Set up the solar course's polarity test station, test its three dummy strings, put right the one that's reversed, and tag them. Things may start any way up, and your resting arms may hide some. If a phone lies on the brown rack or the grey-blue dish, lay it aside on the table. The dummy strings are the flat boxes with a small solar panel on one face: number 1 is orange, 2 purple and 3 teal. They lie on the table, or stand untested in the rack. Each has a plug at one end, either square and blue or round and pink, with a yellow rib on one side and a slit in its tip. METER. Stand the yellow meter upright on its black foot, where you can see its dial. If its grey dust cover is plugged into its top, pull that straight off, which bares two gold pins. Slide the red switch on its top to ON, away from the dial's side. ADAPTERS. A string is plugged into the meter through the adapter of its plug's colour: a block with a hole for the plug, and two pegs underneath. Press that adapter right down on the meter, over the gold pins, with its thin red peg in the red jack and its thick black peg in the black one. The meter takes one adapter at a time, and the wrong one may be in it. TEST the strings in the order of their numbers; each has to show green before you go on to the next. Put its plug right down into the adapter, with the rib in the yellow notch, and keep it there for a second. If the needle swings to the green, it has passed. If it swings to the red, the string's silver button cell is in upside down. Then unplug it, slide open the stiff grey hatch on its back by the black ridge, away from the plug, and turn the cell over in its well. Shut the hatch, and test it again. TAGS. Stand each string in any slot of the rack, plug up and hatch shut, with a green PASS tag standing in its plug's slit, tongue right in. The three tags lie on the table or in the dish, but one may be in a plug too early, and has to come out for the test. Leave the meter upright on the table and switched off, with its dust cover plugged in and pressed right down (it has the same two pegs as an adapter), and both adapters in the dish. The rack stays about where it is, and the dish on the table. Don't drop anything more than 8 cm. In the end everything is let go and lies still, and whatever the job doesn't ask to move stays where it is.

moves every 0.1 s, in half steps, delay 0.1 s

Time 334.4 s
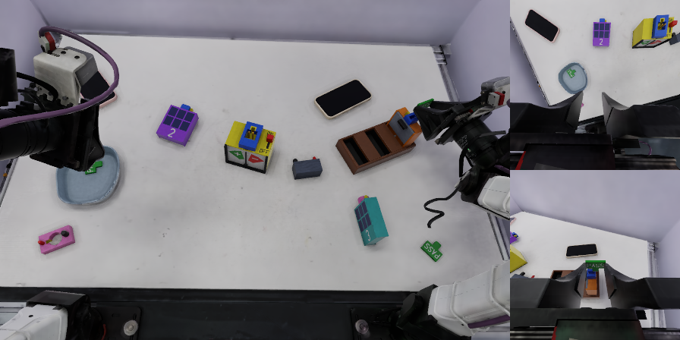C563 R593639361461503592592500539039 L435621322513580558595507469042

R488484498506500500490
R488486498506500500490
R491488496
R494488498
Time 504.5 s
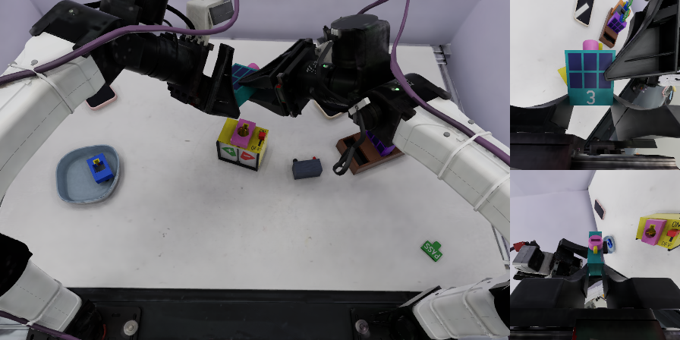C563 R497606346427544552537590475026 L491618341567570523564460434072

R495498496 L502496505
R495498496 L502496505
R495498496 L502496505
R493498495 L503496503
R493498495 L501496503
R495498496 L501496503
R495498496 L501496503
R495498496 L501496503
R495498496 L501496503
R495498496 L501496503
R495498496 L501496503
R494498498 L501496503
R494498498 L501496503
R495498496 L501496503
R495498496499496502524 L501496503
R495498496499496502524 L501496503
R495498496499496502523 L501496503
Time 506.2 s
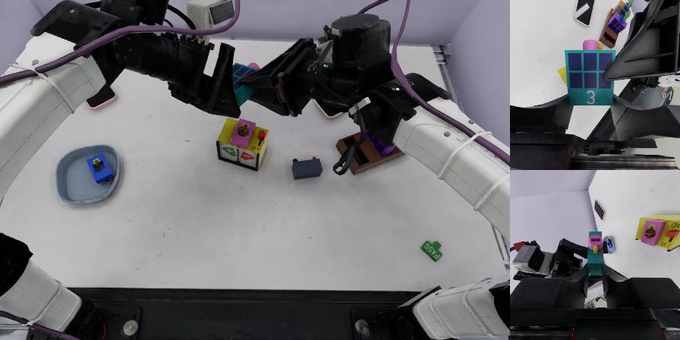C563 R496605345426543551536590477036 L492618342567570524565460435072

R509510510497506497500 L495494492
R516514515498508495500 L493492489
R516514515498508495500 L493492489
R515514512498508495500 L493492489
R511514511498506495500 L493492489
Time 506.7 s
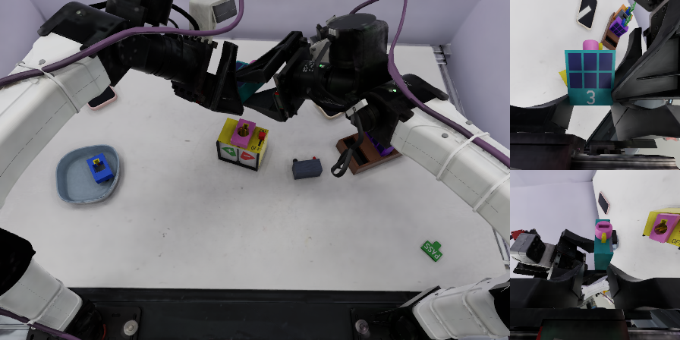C563 R495604344423541549535591478049 L493619343566570525566461436072

R511514511498506495500 L496494488
R510514508496506494500 L496494488
R509516505496504494500 L498494489
R519510494495502496500 L497494490
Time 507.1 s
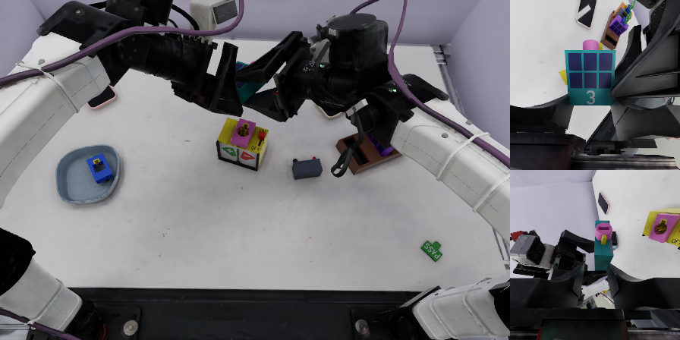C563 R495604344423541549535591478049 L493619343566571524565461435072

R529504485495502496500 L498492493
R540494474 L499492497
R548484463 L498492499
R545482459 L497496497497496501490
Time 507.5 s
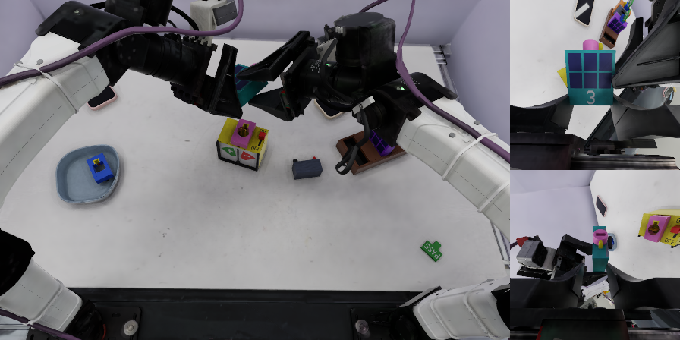C563 R498603344425543551535590476049 L492619341567571523564461434072

R540490462501498498500 L496502492493494502490
R524512470497496497500 L491504479474484501490
R511526476494494493500 L485502467457474501490
R503530480494492493500 L478494456433458503490
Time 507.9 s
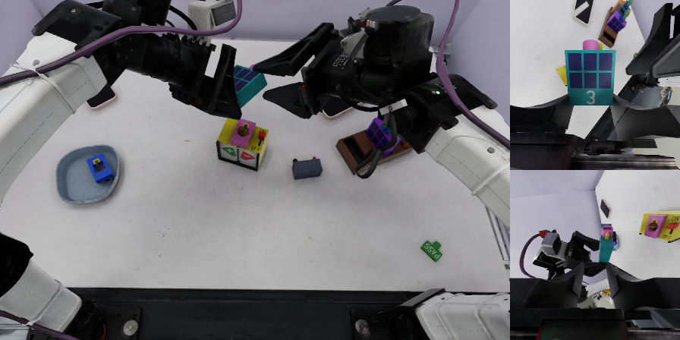C563 R504597342426540554533592478049 L492618340566572522566458437072

R503530482494492493500 L474490450416446503490
R502526484495492496500 L475492452403436502490
R502524484497494497500 L480508456390432504490
R501524485497494497500 L489524466379430504490
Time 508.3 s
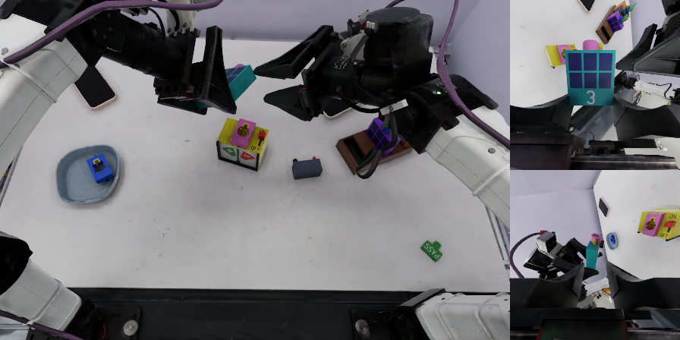C563 R504598341426541553534591477049 L489610333564575515575442467072

R502518490 L495528474377428503490
R500502494 L502530484377428503490
R501494498 L506526489378428501490
R501494498 L516526502380428500490
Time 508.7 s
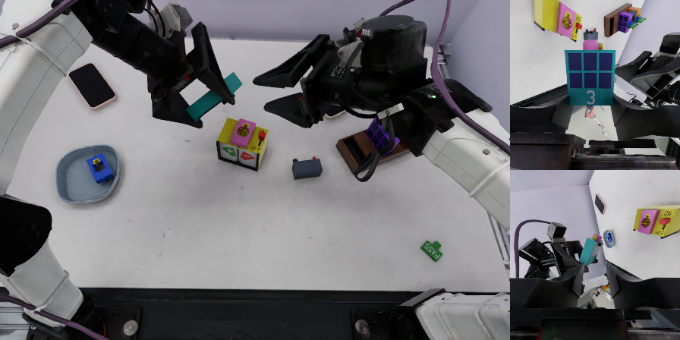C563 R504602339425544550536590476049 L488609331563577497576438522072

R500496500 L523532513379428499490
R500498500 L533540525379428499490
L541546539379430499490
L552562554387436500490
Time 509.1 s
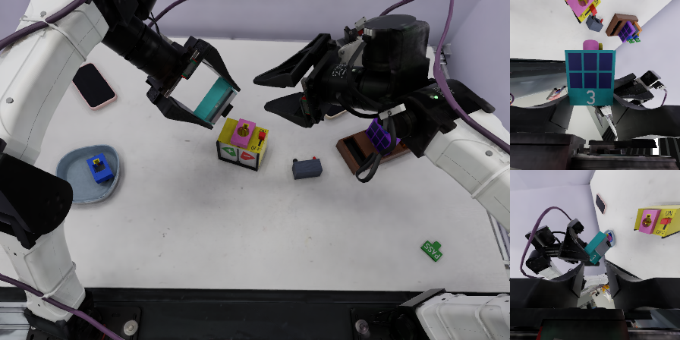C563 R504601339425543550536590477049 L492610334569571483560459569072

L560576567393440501490
L563586571422460503490
L564592569447478504490
L546578547471490502490
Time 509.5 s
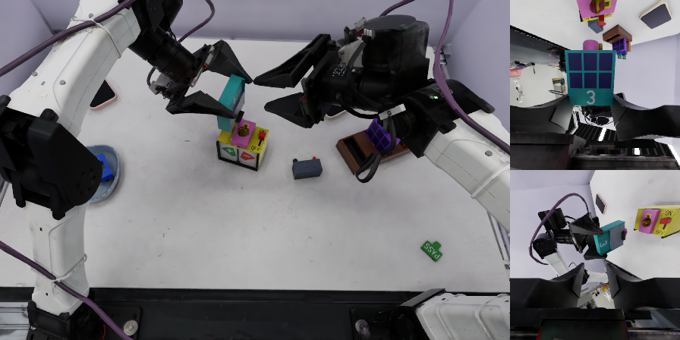C563 R504601339425543550536590477049 L499618345575562475539490591072

L532570516478496502490
L515552493478498502490
L508536490480498503490
L507524492484498503490
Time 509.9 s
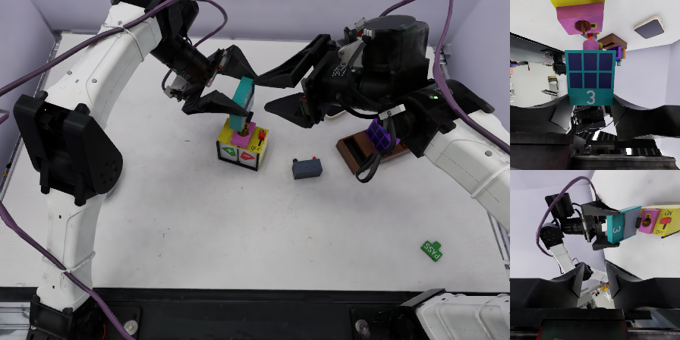C563 R504601339425543550536590477049 L503626350575561474537494593072

L506522489484498503490
L506522489484498503490
L506522489484498503490
L506520489484500503490
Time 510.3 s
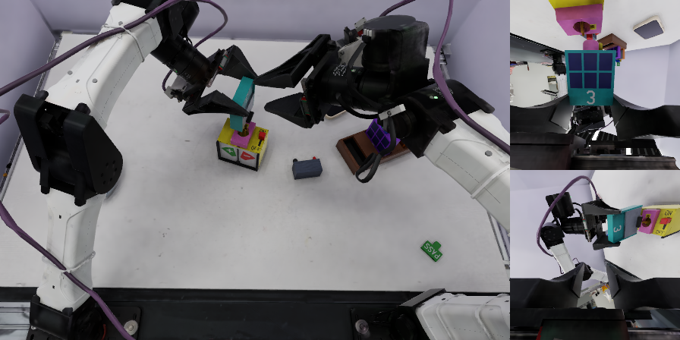C563 R504601339425543550536590477049 L503626350575561474537495593072

L505516491489500502490
L504514495491500501490
L501514498493500502490
L498514499493500502490
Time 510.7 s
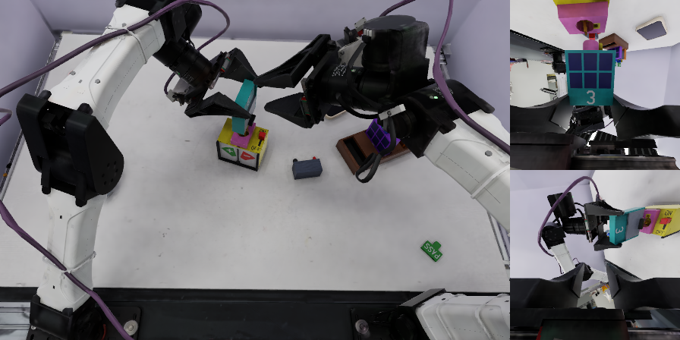C563 R504601339425543550536590477049 L504626350575560472537497593072

L498514499
L498512499
hold
L498496499
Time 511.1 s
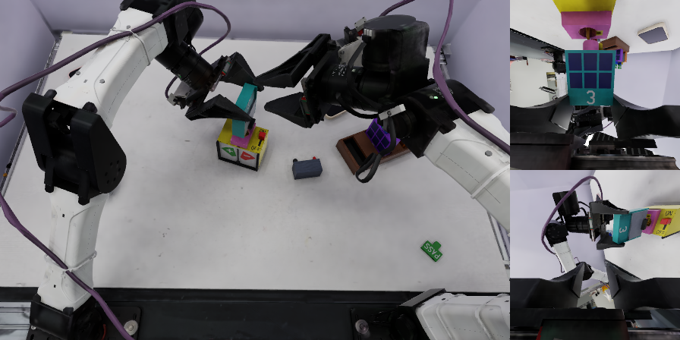C563 R504601339425543550536590477049 L504629349575559470537500593072

L498496499
L498496499
L498496499
L498496499
L498496499
L500496500
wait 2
L498496499501500498490
L498496499501500496490
L497498497500500496490
L498498495
L498490499504500495490
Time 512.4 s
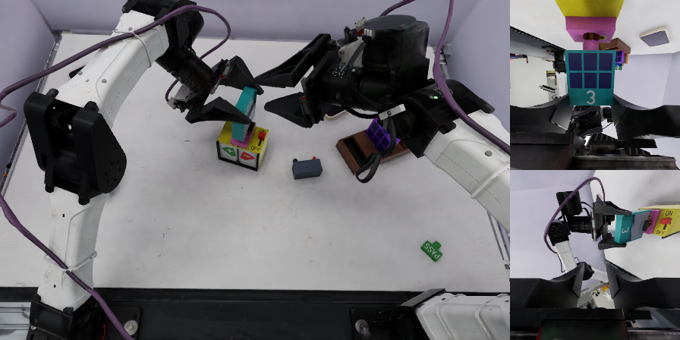C563 R504601339425543550536590477049 L504631349575559469537503593072

L497484497504500495490
L497478497504500495490
L497476497504500495490
L497476497
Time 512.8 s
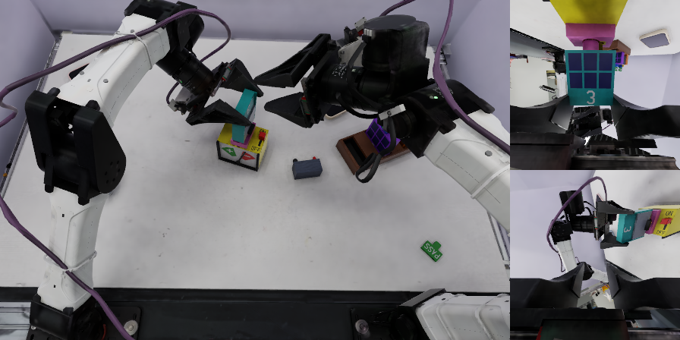C563 R504601339425543550536590477049 L504632349575558468537503593072

L499476497
L499478497
L499482497
L499488497
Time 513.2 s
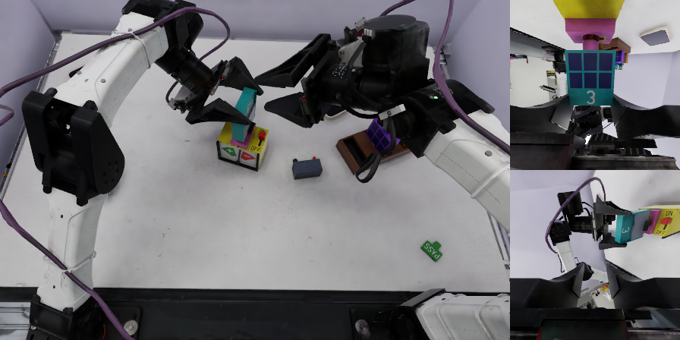C563 R504601339425543550536590477049 L504630349575558469537502593072

L498496499
L497504501
L497508503
L499508504
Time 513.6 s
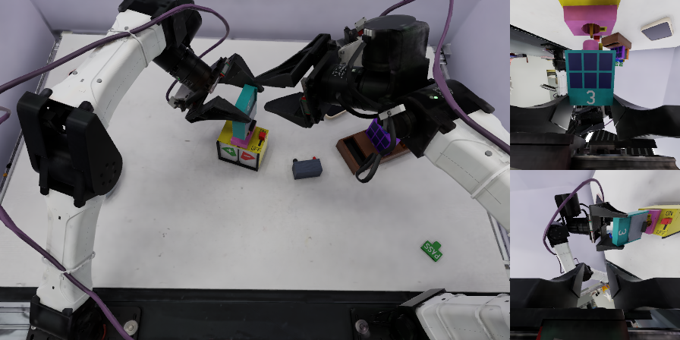C563 R504601339425543550536590477049 L504628348577557469537500593072

L499508504
L499508504
L499508504
L499508504
L499508504
L499508502
L499508502
L498504506
L497500507502496501490
L497504507
L498510506499498502490
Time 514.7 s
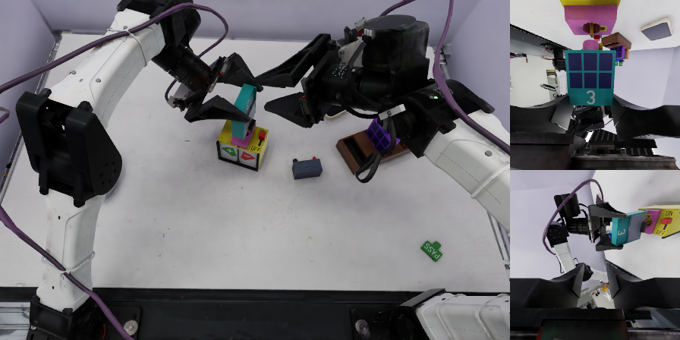C563 R504601339425543550536590477049 L504628348577557469537500593072

L499508504
L501502503
L501502503
L501502503
L501502503
L501502503
hold
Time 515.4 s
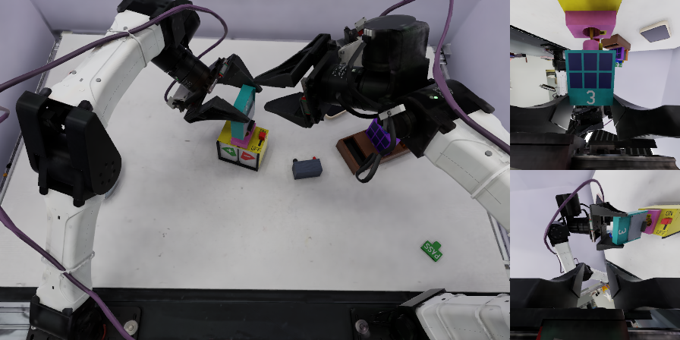C563 R504601339425543550536590477049 L504629348577557470536501593072

hold
L502506505503498499490
L502510505
L501514503
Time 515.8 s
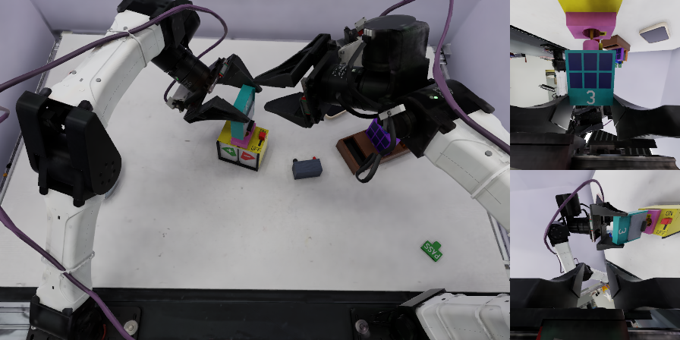C563 R504601339425543550536590477049 L504629349576557470536501593072

L501512498
L500504496
L500496496
L500490496
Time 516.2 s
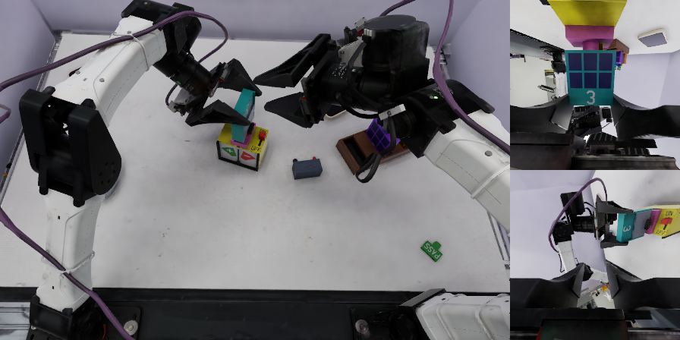C563 R504601339425543550536590477049 L504632349576557470535502594072

L500486496
L500486496
L500486496
L500488496
L500488496
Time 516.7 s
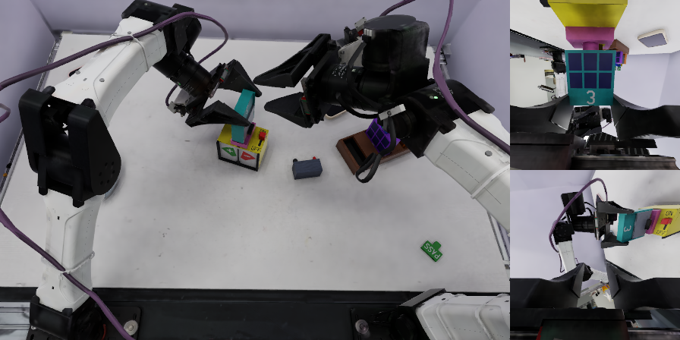C563 R504601339425543550536590477049 L504632349577557470535502594072

L500490496
L501494498
hold
hold
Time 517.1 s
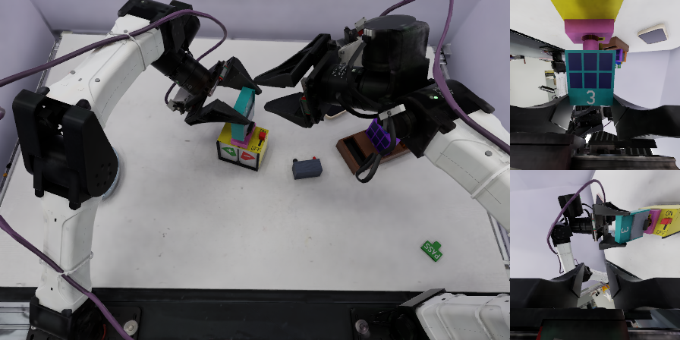C563 R504601339425543550536590477049 L504631349577557471535500594072

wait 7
L501510503
L502516505503500499490
L502524505
L501532503
L500532500500502500490
L499528497
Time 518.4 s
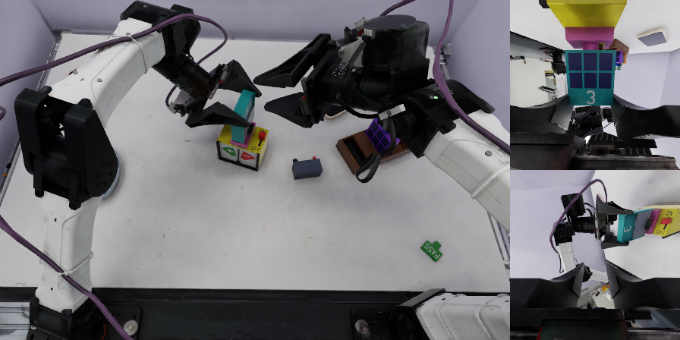C563 R504601339425543550536590477049 L504633349577557471535500594072

L499520497
L499518497
L499510497
L499508497
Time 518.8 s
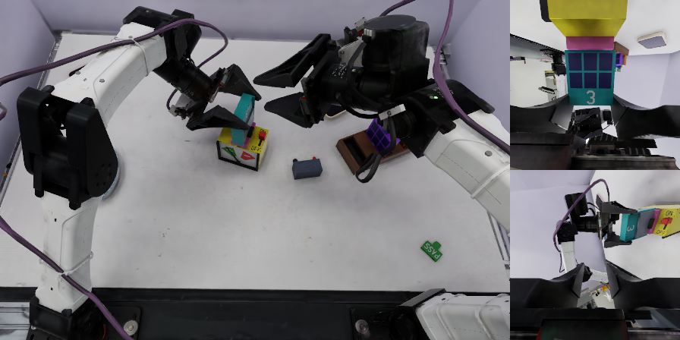C563 R504601339425543550536590477049 L504635349577557471535501594072

L499508497
L499508497
L497506497
L499506497
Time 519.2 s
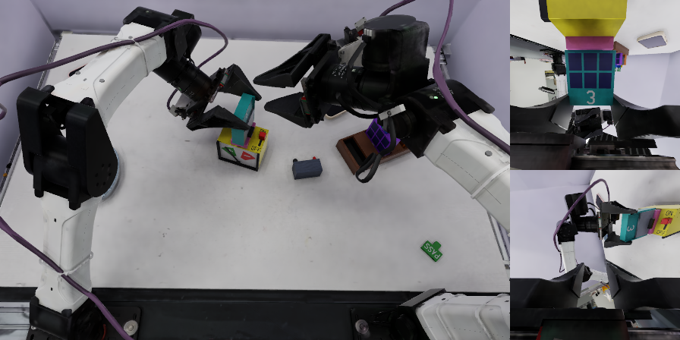C563 R504601339425543550536590477049 L504635349577557471535500594072

L498506499
L498506499
L498506499
L498508499
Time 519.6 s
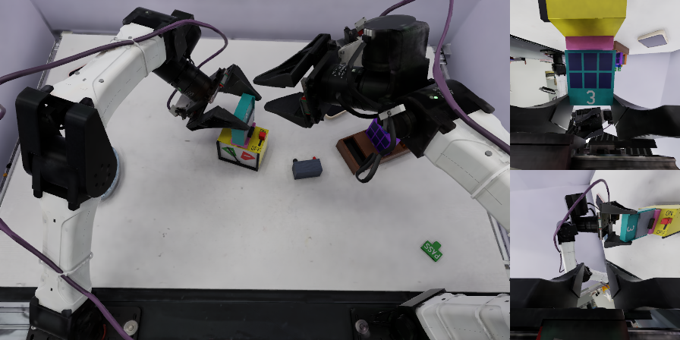C563 R504601339425543550536590477049 L504635349577557471536500593072

L498506499
L498506499
L498506499
L498506499
L498506499
L498506499
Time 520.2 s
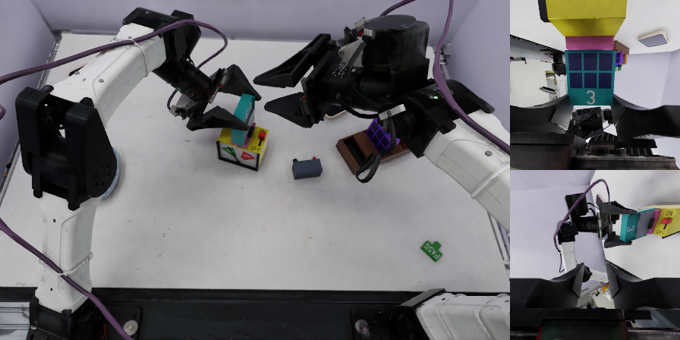C563 R504601339425543550536590477049 L504635349577556471536499593072

L498506499
L500506500
L500506500
L500506500
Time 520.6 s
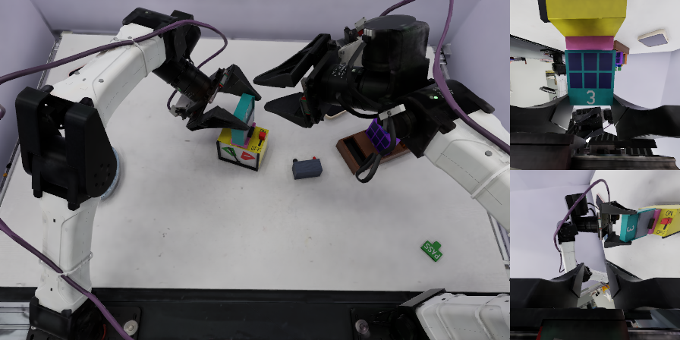C563 R504601339425543550536590477049 L504635349577556471536499593072

L500506500
L500506500
L498506499
L498506499
